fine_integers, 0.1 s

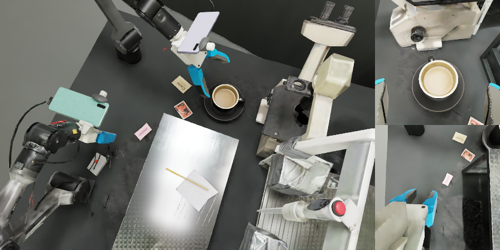R 29 -82 95, 4 33 -94, 99 -15 -1, 51. L 362 179 164, 73 -15 -67, -19 -98 1, 130. Camera 372 -244 1014, -7 27 -96, 96 26 0
2933,-8165,9501,-21933,-18781,-3721,5129,36220,17878,16450,27834,-2629,12361,12989

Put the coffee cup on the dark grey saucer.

2958,-8190,9489,-21941,-18795,-3721,5196,35102,17956,14910,28231,-2854,11636,12970
